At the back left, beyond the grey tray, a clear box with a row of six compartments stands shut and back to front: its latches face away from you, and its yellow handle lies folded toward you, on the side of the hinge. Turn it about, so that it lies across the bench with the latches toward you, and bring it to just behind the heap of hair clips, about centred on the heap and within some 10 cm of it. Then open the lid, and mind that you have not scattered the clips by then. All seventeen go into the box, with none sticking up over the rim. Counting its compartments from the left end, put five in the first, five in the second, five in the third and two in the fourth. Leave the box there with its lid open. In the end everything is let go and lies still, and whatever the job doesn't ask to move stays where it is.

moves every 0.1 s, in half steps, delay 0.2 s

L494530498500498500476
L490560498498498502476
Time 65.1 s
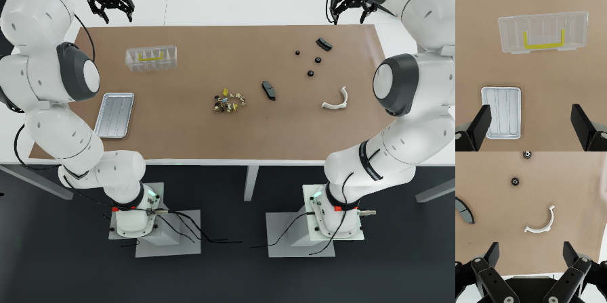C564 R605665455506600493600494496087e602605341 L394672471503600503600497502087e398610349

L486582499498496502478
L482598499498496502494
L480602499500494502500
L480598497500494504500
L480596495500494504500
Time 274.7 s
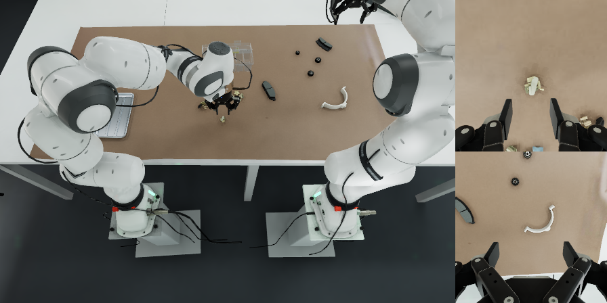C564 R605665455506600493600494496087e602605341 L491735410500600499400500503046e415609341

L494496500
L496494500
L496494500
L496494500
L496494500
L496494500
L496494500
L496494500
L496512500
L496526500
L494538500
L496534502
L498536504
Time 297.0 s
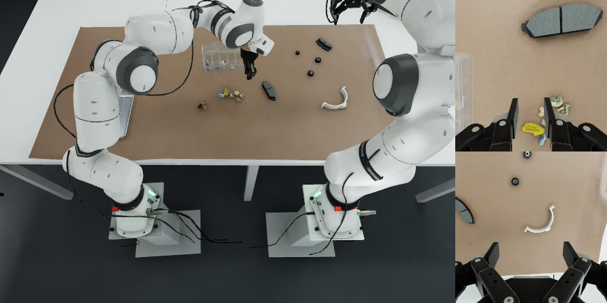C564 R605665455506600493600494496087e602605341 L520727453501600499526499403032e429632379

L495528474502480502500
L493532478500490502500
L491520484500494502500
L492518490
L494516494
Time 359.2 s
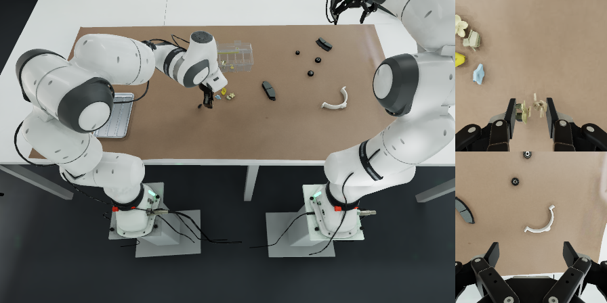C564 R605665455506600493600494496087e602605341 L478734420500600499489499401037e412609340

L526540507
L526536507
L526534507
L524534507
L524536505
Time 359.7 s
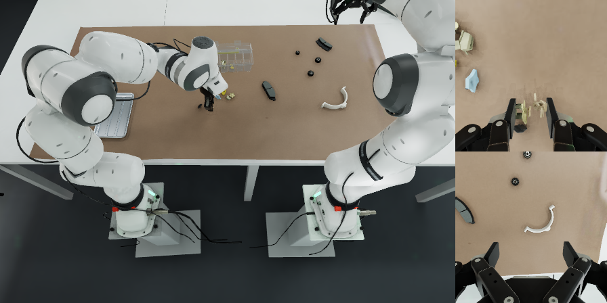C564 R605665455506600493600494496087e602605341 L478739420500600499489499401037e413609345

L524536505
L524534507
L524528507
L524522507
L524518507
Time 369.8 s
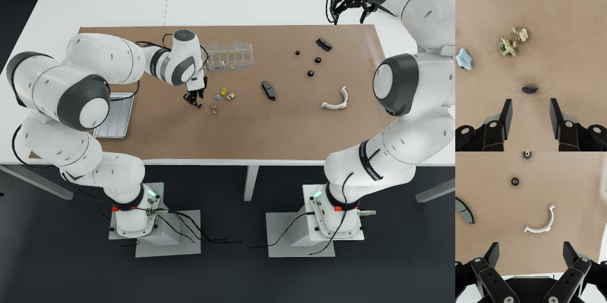C564 R605665455506600493600494496087e602605341 L464735426501600500447500415045e410608339

L500492498
L500494498
L500494498
L500494498
L500494498
L500494498
L500494498
L498494498
L498494496
L496496496
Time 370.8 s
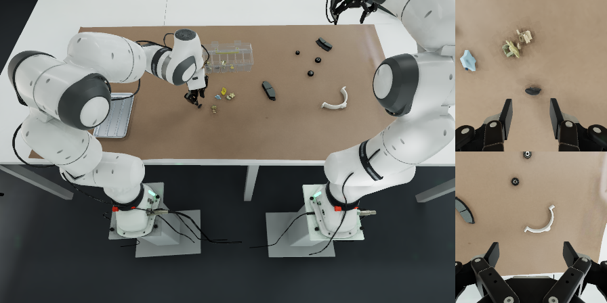C564 R605665455506600493600494496087e602605341 L465735427501600500447501415045e410608340

L496496496
L496512496
L496526496
L496538496
L498536496
L498536496
L498532496
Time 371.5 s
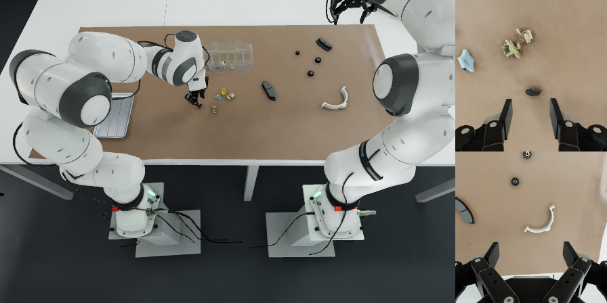C564 R605665455506600493600494496087e602605341 L465737427500600500447500415045e410608342

L498530496
L496528496
L496528494
L496526494
L496524494
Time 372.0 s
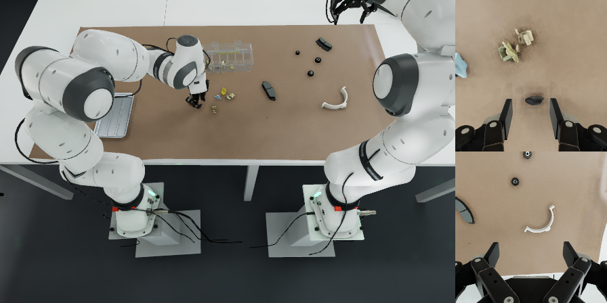C564 R605665455506600493600494496087e602605341 L465742427500600500447500415045e411609346

L496518496
L496514496
L496510496
L496506496
L496506496
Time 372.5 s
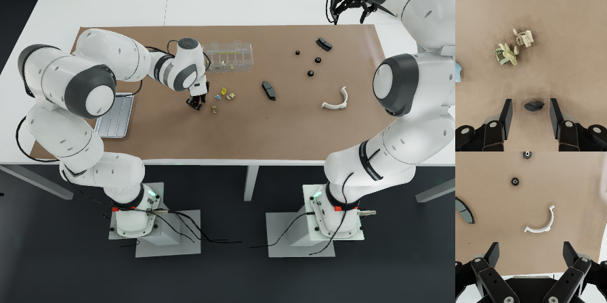C564 R605665455506600493600494496087e602605341 L465745427500600500447500415045e411610348

L496506496
L496506496
L496506496
L496506496
L496506496
L496504496
L498502498
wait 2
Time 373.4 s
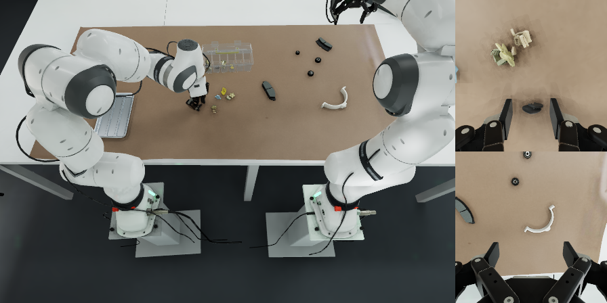C564 R605665455506600493600494496087e602605341 L465746426501600500447500415045e411610348

L498498500500500502460
L498498500500500502460
L500498500500500500460
L500498498498500500472
L500498498498500500475
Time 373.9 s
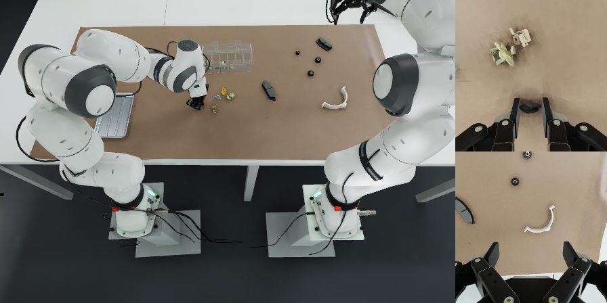C564 R605665455506600493600494496087e602605341 L465746426500600500447500415027e411610348

L500498498498500500475
L500498498498500500475
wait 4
L500460498
L500422498498498500490
L502402500500482500490
L500390500502468500490
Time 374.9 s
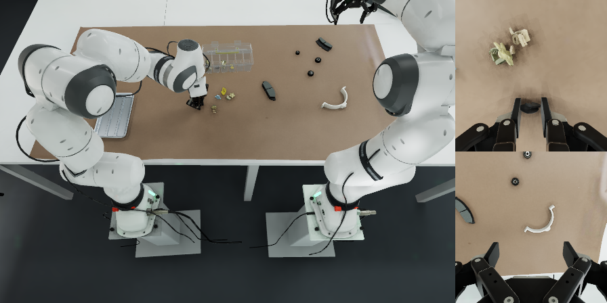C564 R605665455506600493600494496087e602605341 L464745426500600499448499415025e411610347

L500392496504456500490
L504400494504450500490
L528390503502454498490
L552376512502458498490
L575366521502464498490
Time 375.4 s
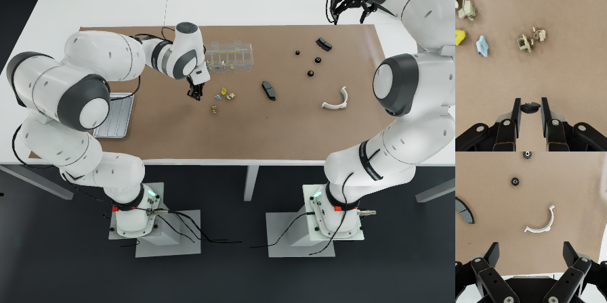C564 R605665455506600493600494496087e602605341 L465729428499600499467499405025e410608339

L587362527500466498490
L565400518500476498490
L540442510500486498490
L518482505498494498490
L508502502
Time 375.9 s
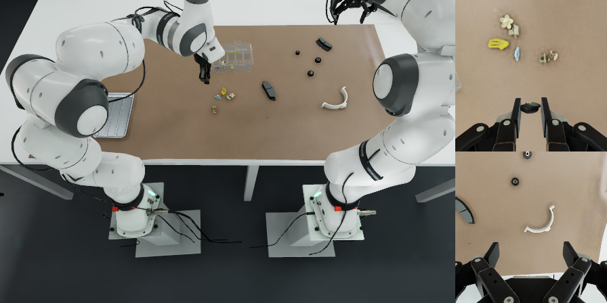C564 R605665455506600493600494496087e602605341 L477707432500600501488501401025e411608336

L508506500
L508502502
L508500502
L508498502
L508496502
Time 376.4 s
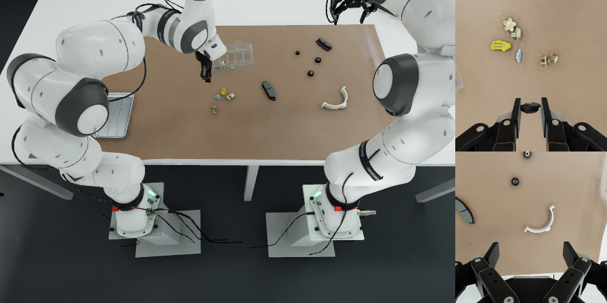C564 R605665455506600493600494496087e602605341 L477706432500600500490500401025e411608337

L508496502
L508496502
L508496502
L508496502
L506498502
L506500500
L504500500
L504500498
L504500498
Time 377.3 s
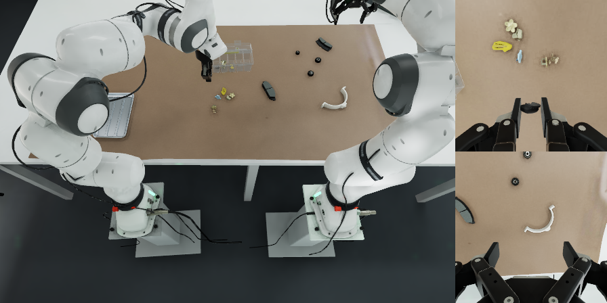C564 R605665455506600493600494496087e602605341 L478706432500600500490500400025e411608337

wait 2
L505508526504498500490
L508518556506494500490
L509526584510492500490
L509526578510494500490
L509530586510494500490
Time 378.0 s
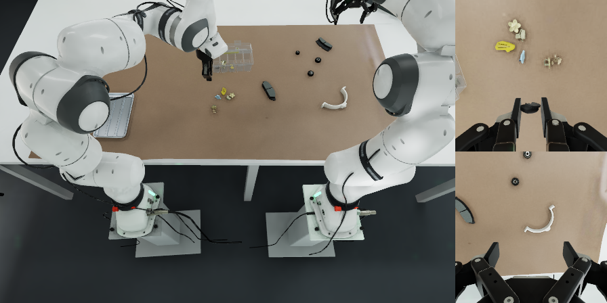C564 R605665455506600493600494496087e602605341 L478706435500600501492501400025e411608340

L509530592512494500490
L510528602514492499490
L507520582512494500490
L507522584512494500490
L509522590514494499490
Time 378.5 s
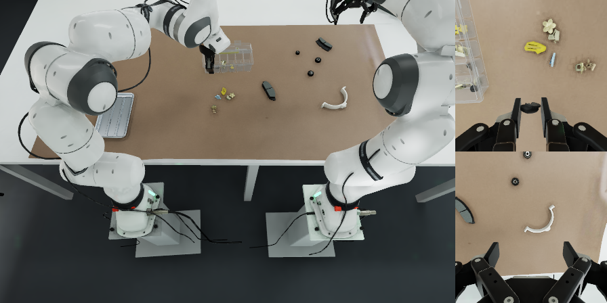C564 R605665455506600493600494496087e602605341 L480712449500600506497506400025e412611352

L510524600516494499490
L511520580512496500490
L513522582512496500490
L515522587514494499490
L515522591516494499490
